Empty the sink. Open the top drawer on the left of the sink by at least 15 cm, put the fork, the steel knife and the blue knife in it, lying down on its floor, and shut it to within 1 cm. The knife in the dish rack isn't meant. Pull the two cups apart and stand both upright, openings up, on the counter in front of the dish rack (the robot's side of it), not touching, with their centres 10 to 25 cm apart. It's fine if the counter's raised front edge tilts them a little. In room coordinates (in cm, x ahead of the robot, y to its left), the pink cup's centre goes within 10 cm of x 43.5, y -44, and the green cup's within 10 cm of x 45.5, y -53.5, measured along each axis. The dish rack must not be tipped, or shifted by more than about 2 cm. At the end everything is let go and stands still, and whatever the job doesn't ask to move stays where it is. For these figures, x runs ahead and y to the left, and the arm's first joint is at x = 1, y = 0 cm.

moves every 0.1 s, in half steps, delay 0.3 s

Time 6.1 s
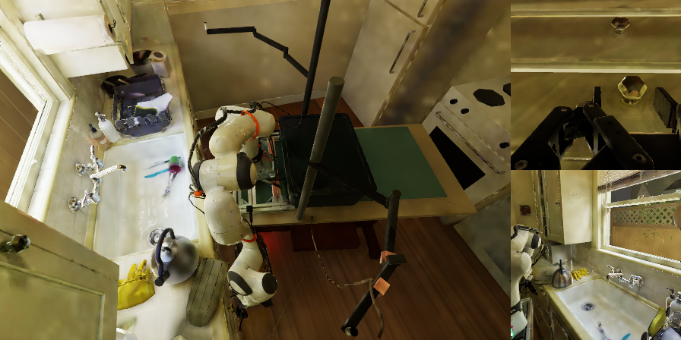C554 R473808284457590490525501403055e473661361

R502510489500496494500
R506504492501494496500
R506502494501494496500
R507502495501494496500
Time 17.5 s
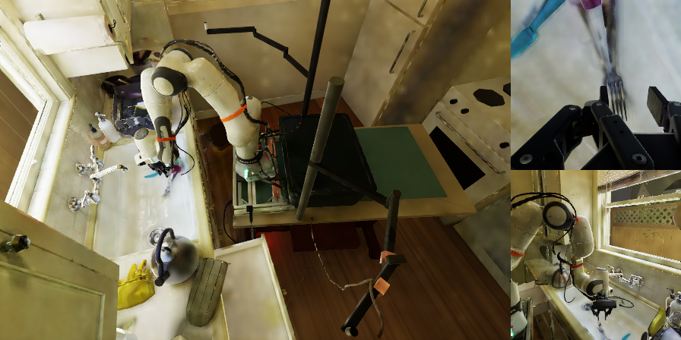C554 R365788446500600502595501469043e423626452

R502512480497484497500
R506510481499484496500
R509510484499484496500
R509512484499484496500
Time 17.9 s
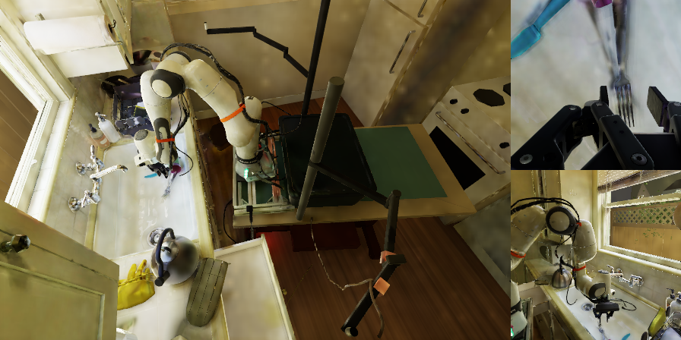C554 R363790446500600501595501470043e421630454

R508510487499488496500
R506508492499492498500
R501504497
hold
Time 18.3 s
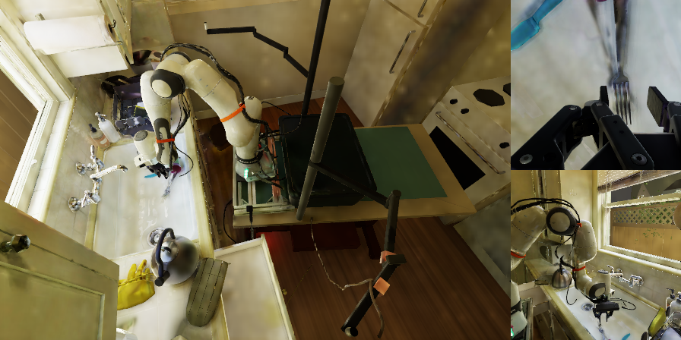C554 R363791444500600500597500475043e420630454

hold
hold
hold
hold
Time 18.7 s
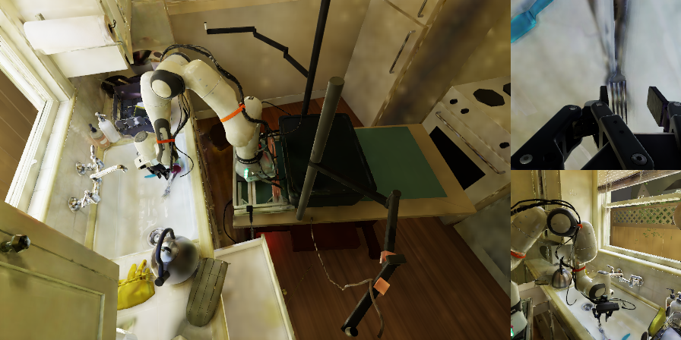C554 R363792444501600500597499477043e420631454

R504512505500500500485
R506524511500498500485
R509556526500494500488
R511582538500490500500
R506598536501490502500
R501602527499492504500
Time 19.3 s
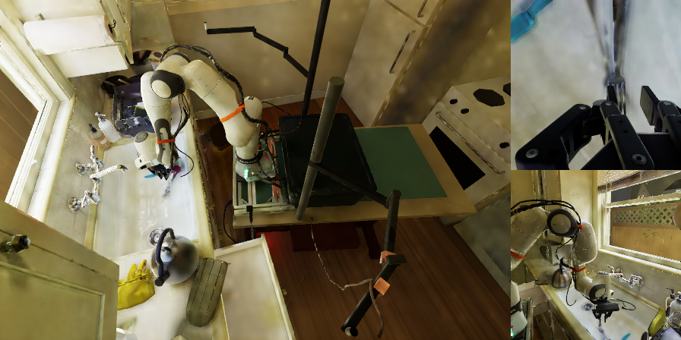C554 R365794445502600500598498478027e419633455

R495586515499496504500
R489568506
R485548501
R485534499
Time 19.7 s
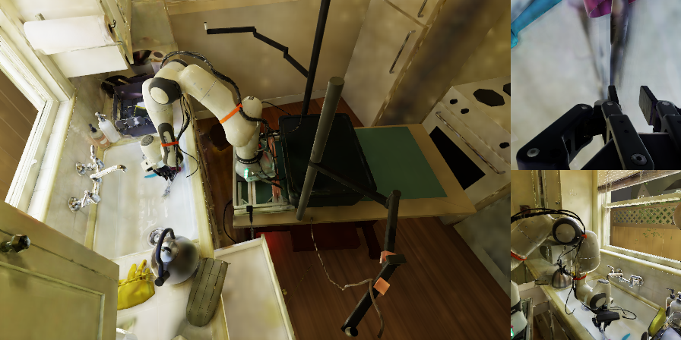C554 R367807450503600500598497482027e415642458

R487524498
R489518500
R490514501
R492512501
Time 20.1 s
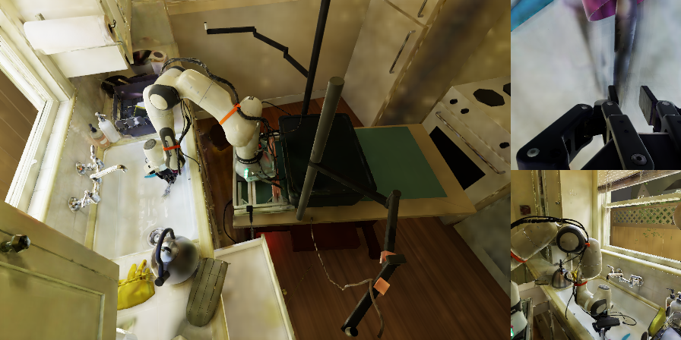C554 R367813450503600500598497482028e412648458

R492510501
R494510500
R494510500
R494510500
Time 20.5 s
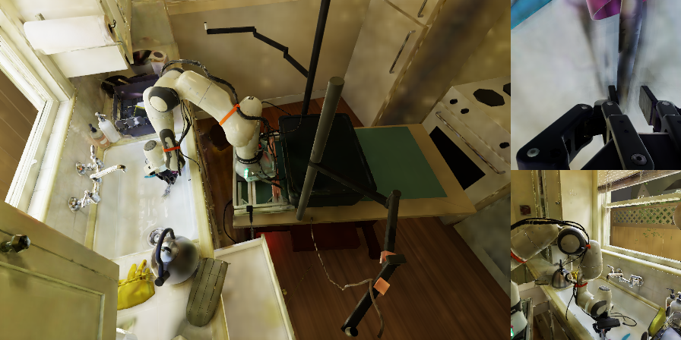C554 R366814450503600500598497483028e412650458

R494508500
R494508502
R494506502
R496506499
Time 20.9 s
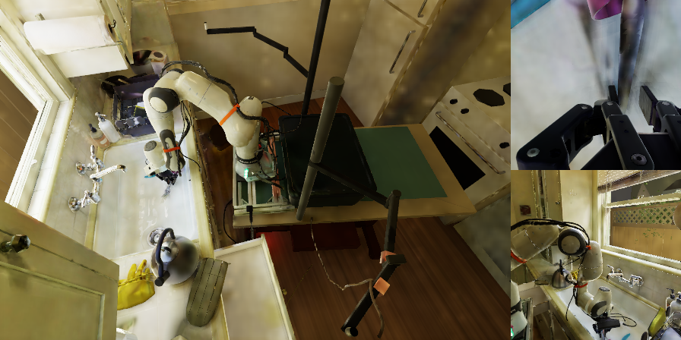C554 R366815450503600500598497483028e411651458

R496504499
R496504499
R494502500
R494502500
R496502499
hold
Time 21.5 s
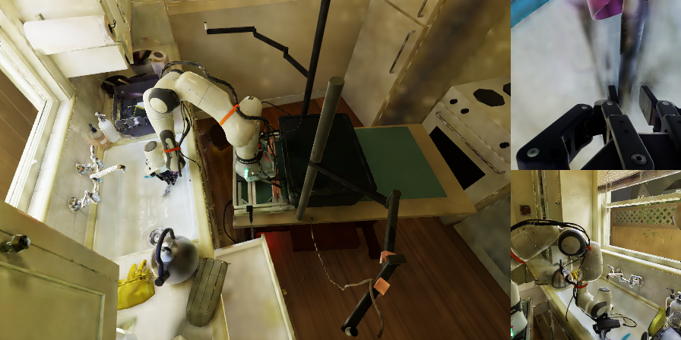C554 R366816450503600500599497483028e411651458

hold
hold
hold
hold
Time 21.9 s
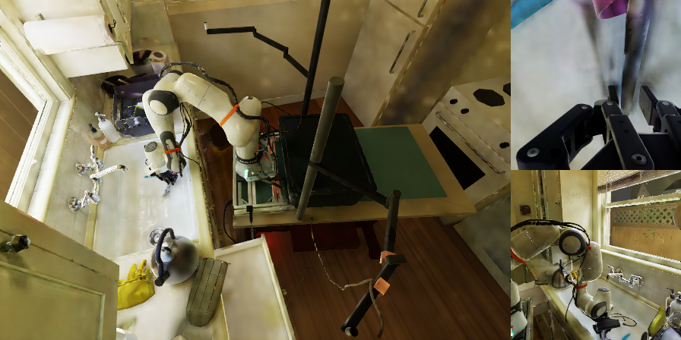C554 R366816450501600501599499484028e411652456

hold
hold
hold
R500500500500500500472
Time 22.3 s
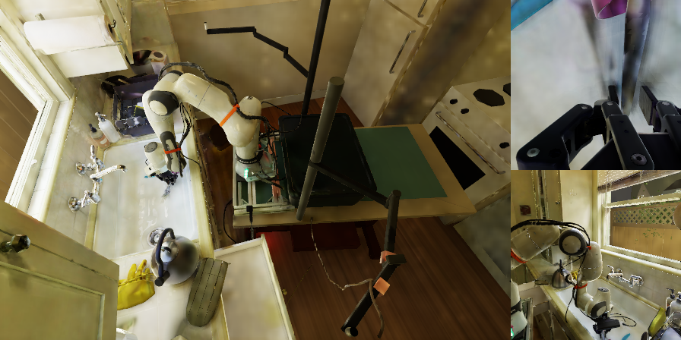C554 R366816450501600501598499483028e411652456

R500500500500500500472
R500500500500500500475
R500500500500500500486
R500500500500500500488
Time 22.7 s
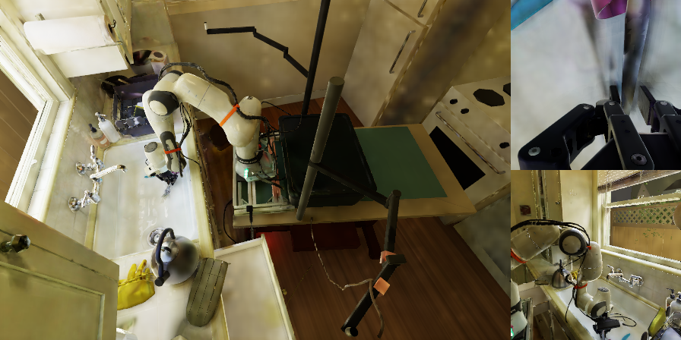C554 R366816450501600501598499483019e411652456

R500500500500500500488
R500500500500500500488
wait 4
R500492487
R498484475
R493456451
R489430434
R492406441
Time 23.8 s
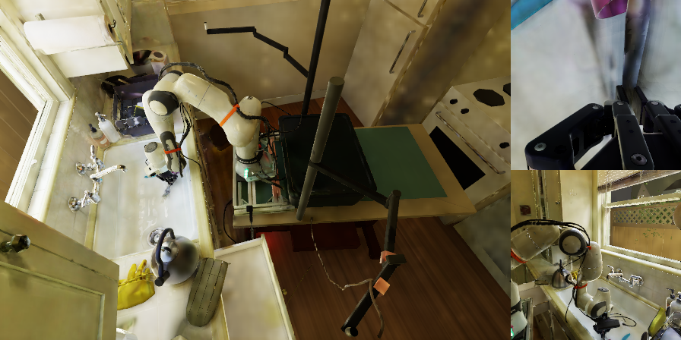C554 R365816449501600501598499482012e411651455

R504390458
R514394480
R521404493502500495490
R525426500502500493490
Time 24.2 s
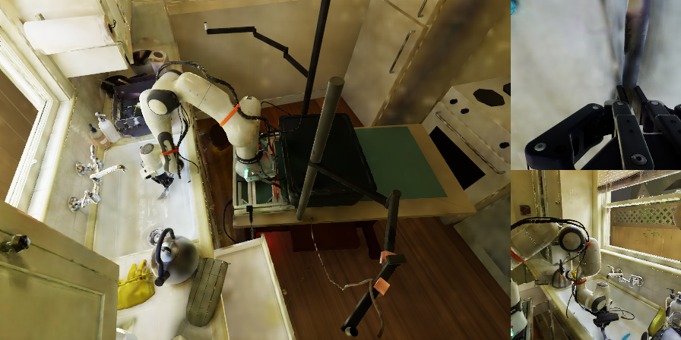C554 R362810441499600499598501483012e412647453

R526444501500500494490
R524462502
R522474503
R522482503
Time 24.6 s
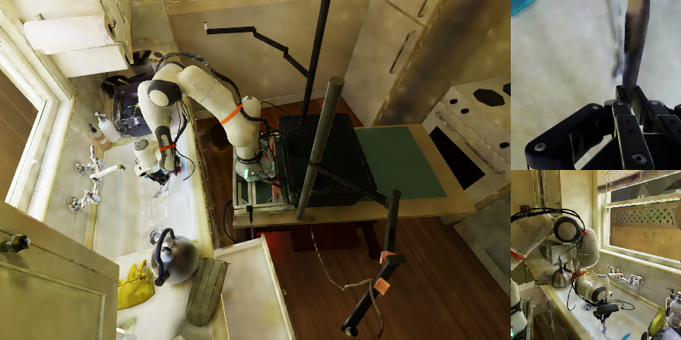C554 R361799438499600501599501483012e415638452

R520484502
R513484502
R507488502
R503492503
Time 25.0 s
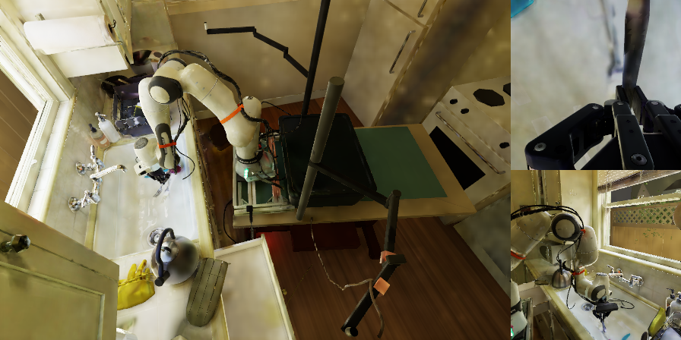C554 R363797439500600500598500482012e417635453

hold
hold
R499504498
R497504499
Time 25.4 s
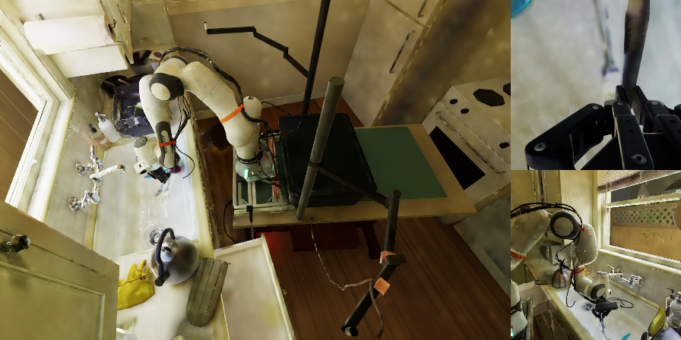C554 R364794439501600501598499483012e418633453

R497504499
R497504499
R497504499
R497504499
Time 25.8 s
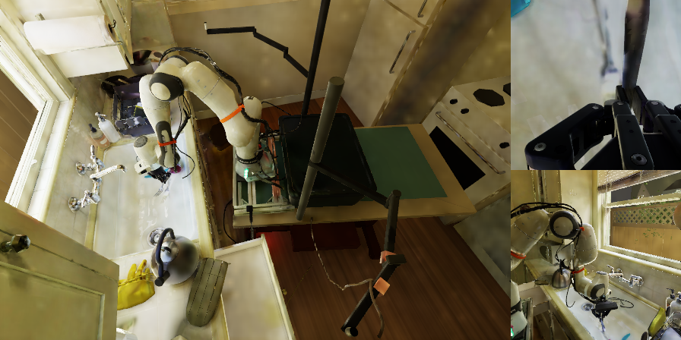C554 R364794439501600500599499483012e418633453

R497504499
R497504499
R497504499
R497504499
R497504499
R497504499
R497504499
R496502499
R496502499
R496500499e499500490
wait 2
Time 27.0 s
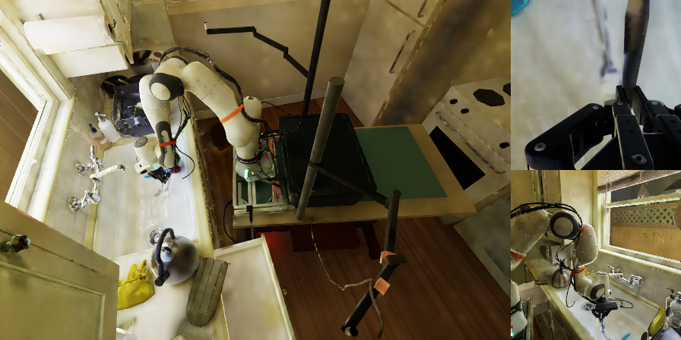C554 R364795439501600500599499483012e418634453

hold
hold
hold
hold
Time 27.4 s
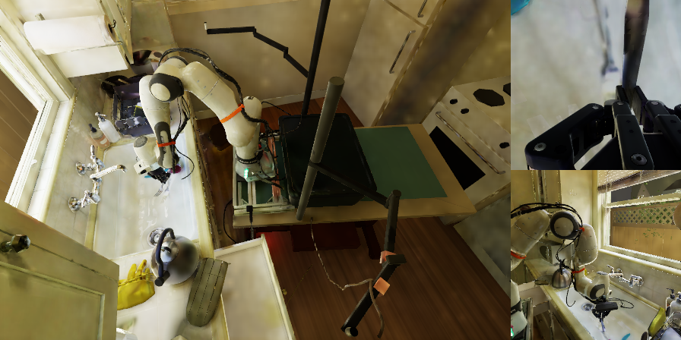C554 R364795438502600500599498483012e418634453

hold
hold
hold
hold
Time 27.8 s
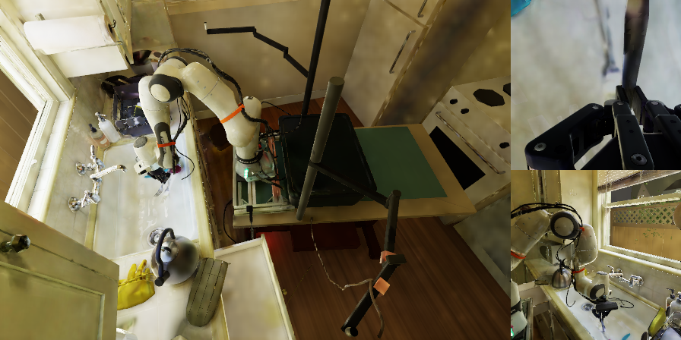C554 R363795439501600500599499483012e418634452

R508484493
R513470489502498499490
R527430474503494497490
R544390461505490496490
R567354444508488493490
R589332434512484492490
R611332425514482491490
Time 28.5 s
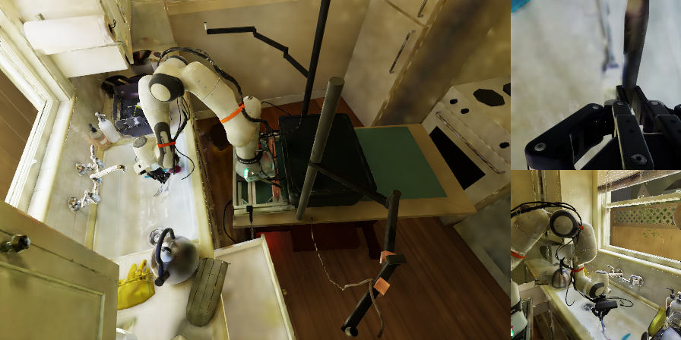C554 R364792437501600500599499485012e420631451

R629342420514482491490
R642366416516482490490
R650388415516482492490
R655414409516482492490
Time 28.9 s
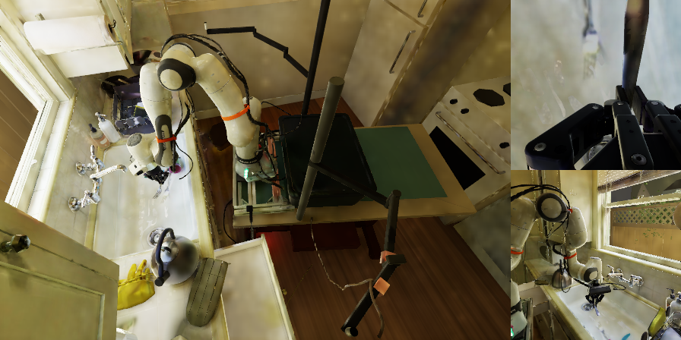C554 R374770421503600503600497493012e435613444

R654432407517482494490
R651450406518484496490
R648462403516486497490
R644470402516488498490
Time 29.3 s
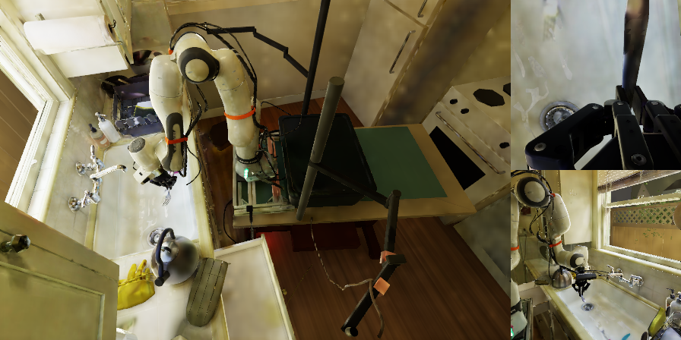C554 R392758405507600507600493502012e450603436

R640474399516488498490
R636476399516490498490
R633478396515490499490
R629480391513492500490
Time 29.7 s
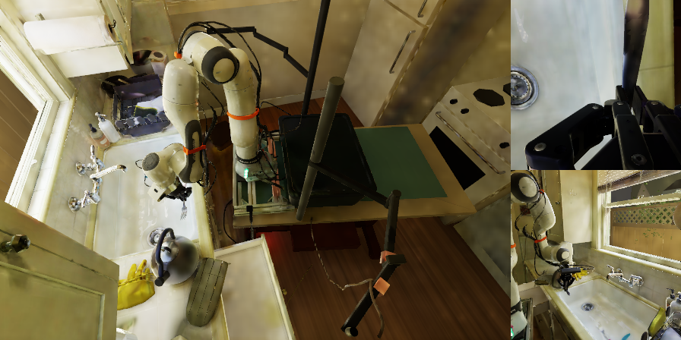C554 R418754384510599513598488514012e464598427

R624480382511492500490
R620482372507496502490
R620488364504496501490
R616494359503498501490
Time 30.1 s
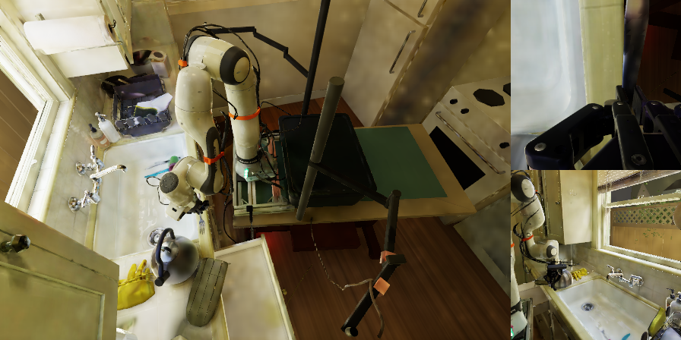C554 R439752367509598518597487522012e469598421

R612498354500498500490
R608502349498500501490
R605506346496502501490
R599510342495504504490
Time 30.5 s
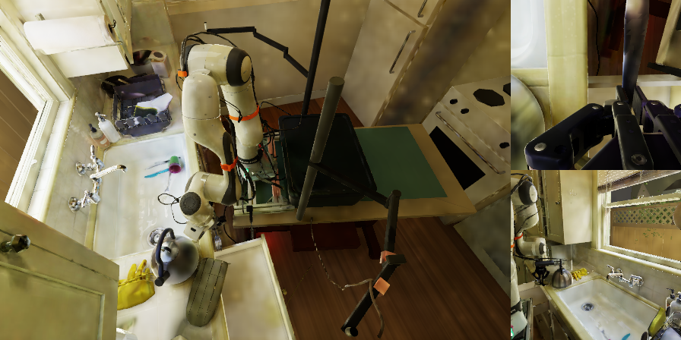C554 R458750346507598517596488527012e467600415

R596512339493506505490
R592514336492508507490
R590516334490508508490
R586532336491508510490
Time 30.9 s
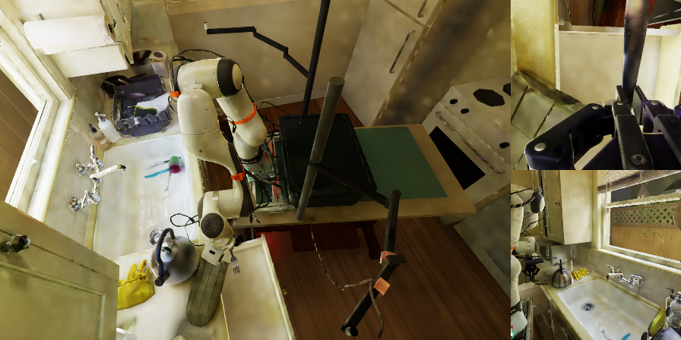C554 R476750324506599512595490529012e461607404

R584546336491508510490
R575584352493508509490
R565618367493508509490
R546656397496508508490
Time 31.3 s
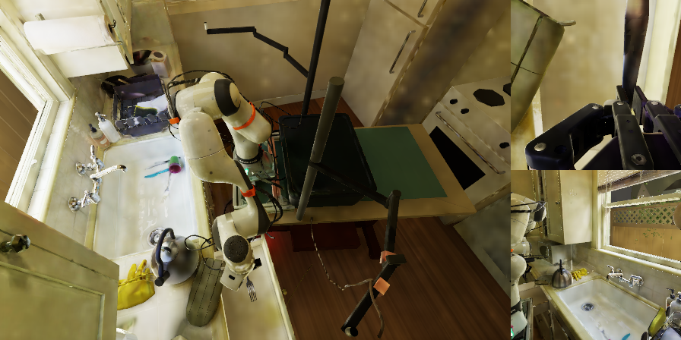C554 R493752301505600504595494530012e462618389

R532680417498508507490
R521690433498508505490
R513690442497508503490
R510674450497508503490
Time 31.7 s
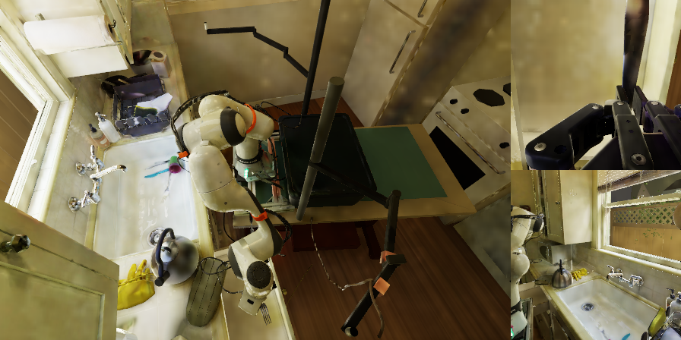C554 R503767288502600502595497530012e465632375

R507658453495508504490
R502634457495508504490
R497618463495508504490
R492594467496508506490
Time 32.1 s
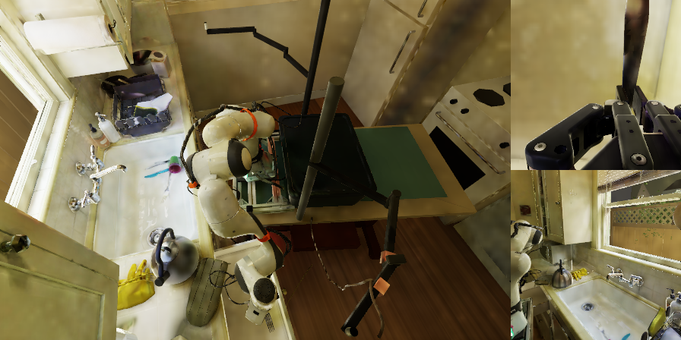C554 R507797284503600503595497530012e470654363

R489578470496506506490e526578489
R488556472496506506490
R489540476495504504490
R491522480497504503490
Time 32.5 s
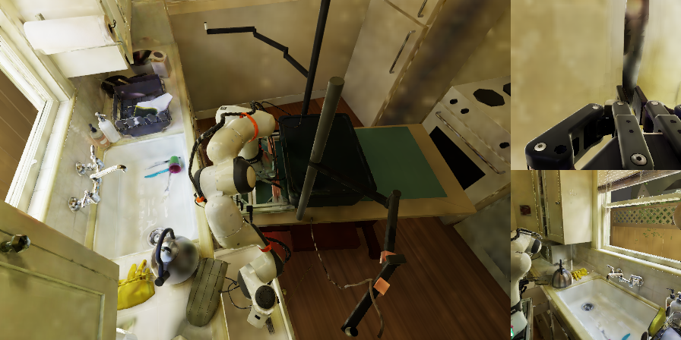C554 R508812282502600503596497529012e473668360

R492512484497504503490
R491506486
R490504489
R490504489
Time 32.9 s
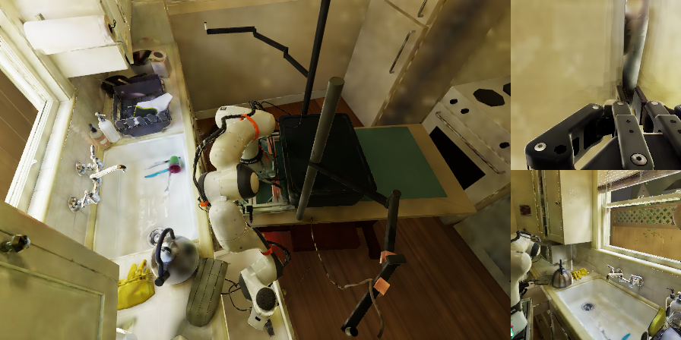C554 R508817281502600502596498528012e475673359

R488504491
R491504493
R494504496
hold
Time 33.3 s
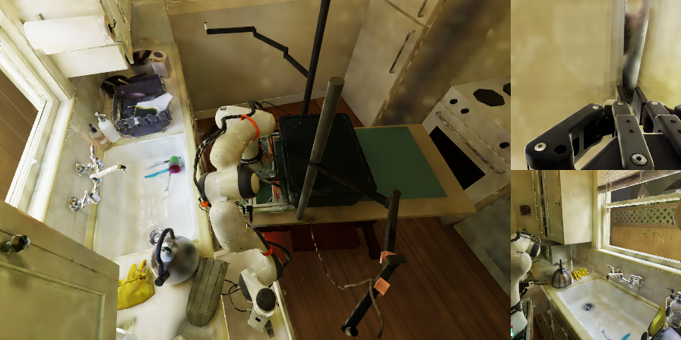C554 R508817280501600501596498528012e475673359

hold
hold
hold
hold
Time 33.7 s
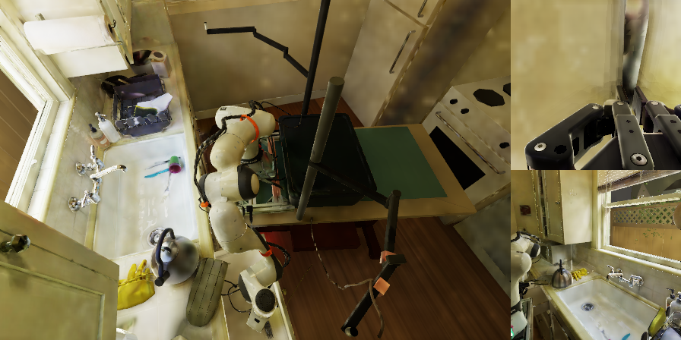C554 R507818279501600501596499527012e475674359

hold
hold
R499498503502500499540
R499498503502500499540
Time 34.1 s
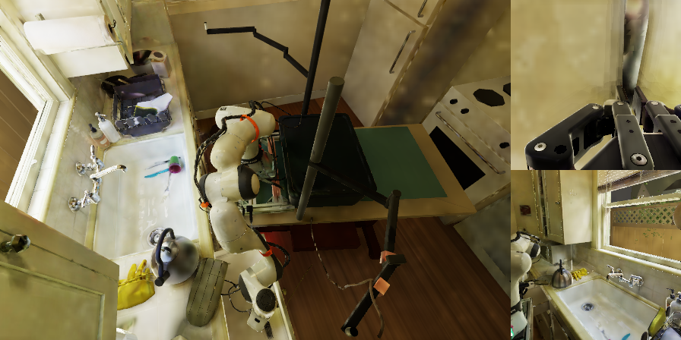C554 R507818279501600500596499527012e475674359

R499482503502500499540
R499466503502500499540
R498420505502500499540
R495376510502500499540
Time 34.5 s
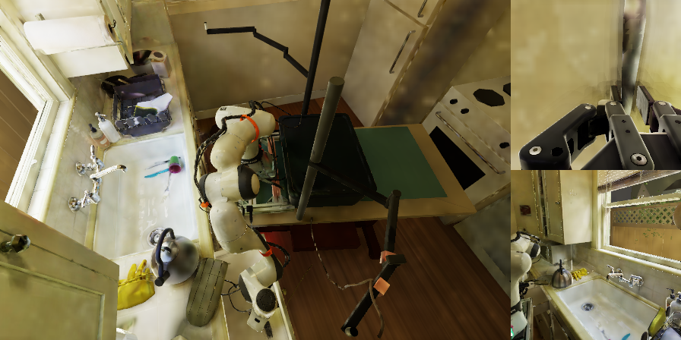C554 R507818279500600501596499527032e475673359

R490332525502500499537
R481302541504500499527
R470290559506500498518
R467288573508500497509
